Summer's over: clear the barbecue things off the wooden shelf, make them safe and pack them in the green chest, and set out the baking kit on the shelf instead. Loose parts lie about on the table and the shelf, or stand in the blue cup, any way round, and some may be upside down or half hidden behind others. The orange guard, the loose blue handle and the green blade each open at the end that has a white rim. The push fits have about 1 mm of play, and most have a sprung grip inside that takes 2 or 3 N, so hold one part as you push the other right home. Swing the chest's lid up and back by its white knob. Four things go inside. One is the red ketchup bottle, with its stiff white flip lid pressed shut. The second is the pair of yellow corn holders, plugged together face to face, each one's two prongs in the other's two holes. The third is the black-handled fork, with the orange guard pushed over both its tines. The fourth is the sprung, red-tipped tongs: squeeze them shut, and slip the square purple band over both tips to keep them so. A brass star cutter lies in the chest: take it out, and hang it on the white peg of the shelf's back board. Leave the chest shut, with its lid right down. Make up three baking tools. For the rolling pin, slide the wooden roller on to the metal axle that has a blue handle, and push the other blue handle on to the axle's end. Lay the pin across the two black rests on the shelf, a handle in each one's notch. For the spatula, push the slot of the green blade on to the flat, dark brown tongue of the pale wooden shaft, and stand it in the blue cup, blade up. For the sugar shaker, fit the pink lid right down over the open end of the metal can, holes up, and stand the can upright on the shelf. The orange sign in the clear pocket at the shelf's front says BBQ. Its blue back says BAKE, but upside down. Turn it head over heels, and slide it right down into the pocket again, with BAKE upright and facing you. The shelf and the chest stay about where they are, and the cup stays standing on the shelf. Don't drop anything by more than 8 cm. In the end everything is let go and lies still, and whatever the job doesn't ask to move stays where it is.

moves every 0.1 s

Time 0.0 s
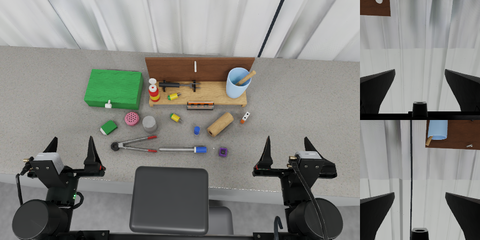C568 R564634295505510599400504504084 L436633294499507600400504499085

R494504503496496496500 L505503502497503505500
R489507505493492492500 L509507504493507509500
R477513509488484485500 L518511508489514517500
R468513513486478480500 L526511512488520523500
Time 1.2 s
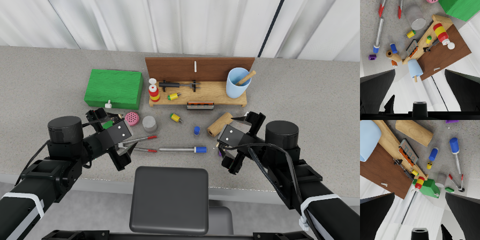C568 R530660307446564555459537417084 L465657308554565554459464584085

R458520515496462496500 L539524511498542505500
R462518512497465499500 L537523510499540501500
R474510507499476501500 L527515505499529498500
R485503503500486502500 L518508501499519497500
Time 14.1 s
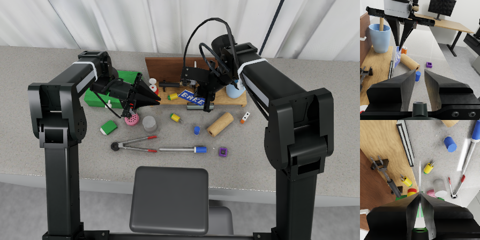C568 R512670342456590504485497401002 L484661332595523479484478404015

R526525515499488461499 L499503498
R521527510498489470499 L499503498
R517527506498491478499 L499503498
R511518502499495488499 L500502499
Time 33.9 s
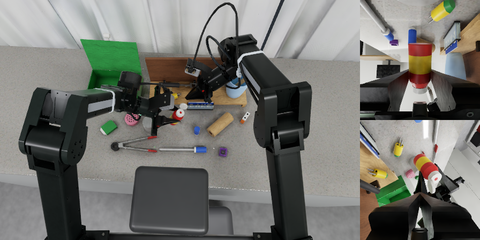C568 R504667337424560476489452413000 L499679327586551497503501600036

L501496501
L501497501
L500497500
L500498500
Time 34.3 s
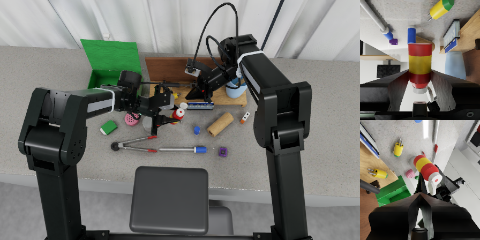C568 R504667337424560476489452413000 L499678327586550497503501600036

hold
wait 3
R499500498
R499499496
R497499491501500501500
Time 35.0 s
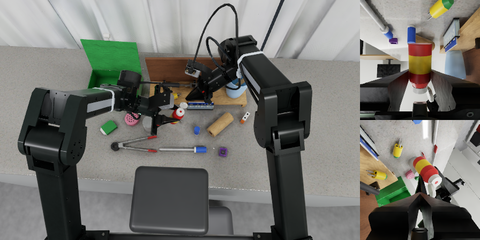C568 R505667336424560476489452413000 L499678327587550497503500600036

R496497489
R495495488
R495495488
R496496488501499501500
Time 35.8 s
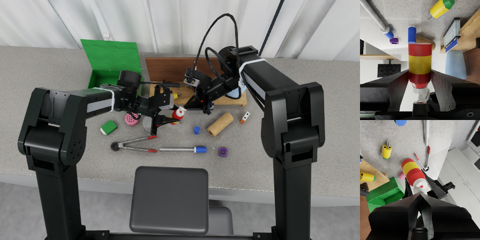C568 R503666328423560478489454412000 L499678327586550496504501600036

R492506489
R493505493
R495504495
R496503496 L502499499
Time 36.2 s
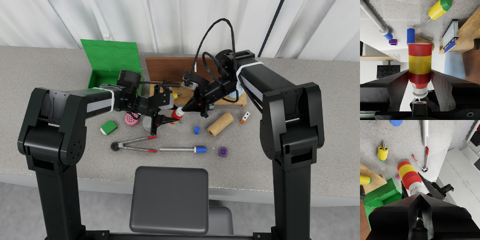C568 R501667327423559477490453412000 L499678328586551497503500600036

R497502496 L502499498
R498502496 L501499498
R498502496 L501498498
R498502496 L501499498
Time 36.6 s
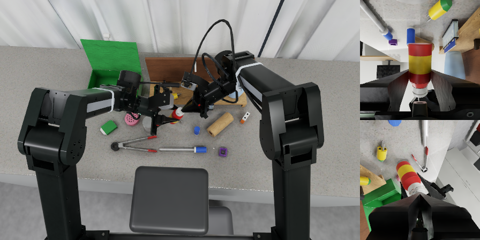C568 R501668326423559477490453412000 L499678327586551497503500600036

R499501497 L501498499
hold
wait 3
R503499501
R506497502
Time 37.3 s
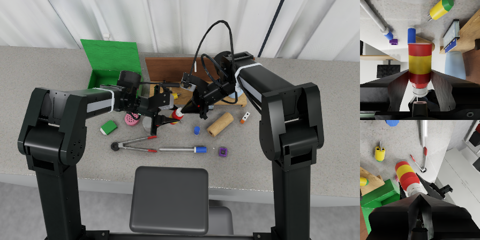C568 R501667326423559476490452413000 L499678327586550497503501600036

R510493503 L492499507503498503490
R514490505 L482500514506497508490
R513491505 L461501526511494517490
R509493503 L445505534514491525490
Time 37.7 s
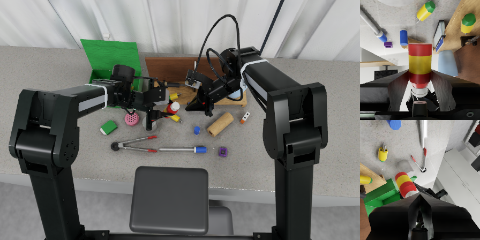C568 R504665326423560476490452413000 L492675333582557505500492600036

R504496502 L436505538514491529490
R502497502 L435505538513492531490
R502498503 L434506536512492532490
R502498503 L433507536511492532490
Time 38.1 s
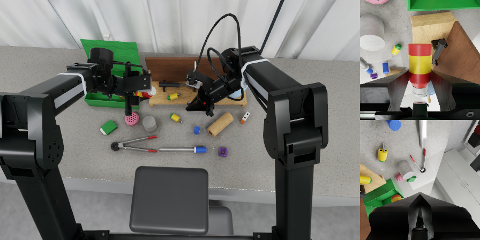C568 R505665326423560476490452413000 L470674348558578524496473596036

R502498503 L431508537509492533490
R502498503 L430510537507492533490
R502499502 L430517534505492534490
L430521532503492533490
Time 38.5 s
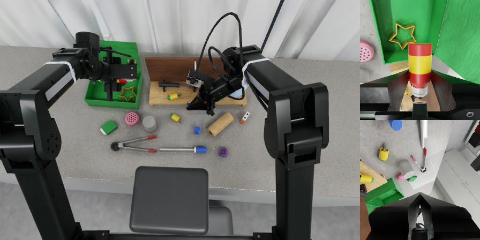C568 R505664327423560476490453412000 L447675363525590537500462593036

L433528530502493532490
L436533528501492531490
L449538520500493525490
L461539513499495520490
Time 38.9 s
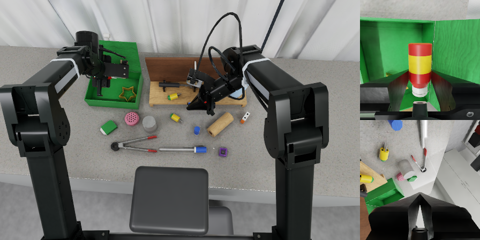C568 R505664327423560476490453412000 L430687372497592539506461592036

L474536506499497513490
L482532502500497509490
L487527500500497506490
L487525499500497506490
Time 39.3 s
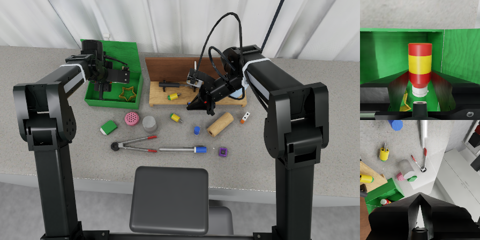C568 R505664327423560476490453412000 L428697374493592539507461592036

L487520497499497506490
L488515497499497506490
L487510497499497506490
L487507497499497506490
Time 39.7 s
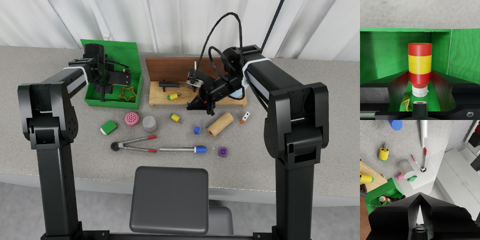C568 R505664327423559476490453412000 L428700374493591540507461592036

L487506496498497506514
L488506496498497506509
L488507496498497506505
L491506496498498504500
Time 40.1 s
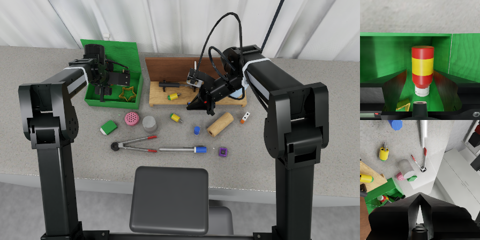C568 R505664327423559476490453412000 L426701374489591539507462592045

L494504497499499503500
L496502498
L499501499
hold
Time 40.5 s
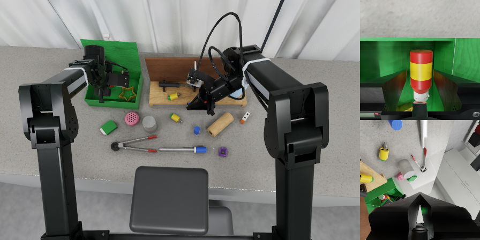C568 R505664327423559476490453412000 L425702373487591538507462592045

L500497498
L501494497
L503483494500498498500
L505474492501496497500
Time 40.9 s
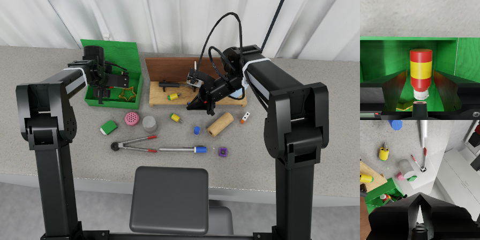C568 R505664327423559476490453412000 L425699371487592537506463593045

L512475489502482489487
L518482488503470481487
L523490486502458473484
L525492487502450469490
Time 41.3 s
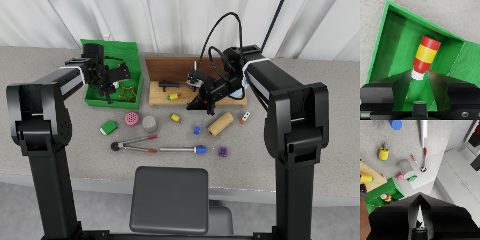C568 R505664327423559476490453412000 L430694366493593536462464585026

L525496487500446468495
L526499487499445468500
L523507489497450471500
L520512492497455475500
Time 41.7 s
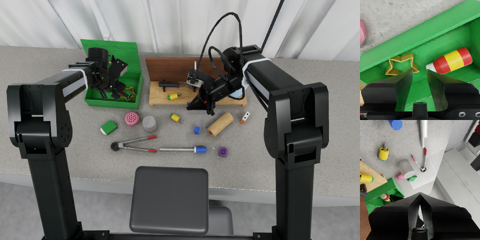C568 R505664327423559476490453412000 L439695361503594533410489542024

L513509497499470483500
L508507499499484490500
L505502502501493496500
L503499503501497498500
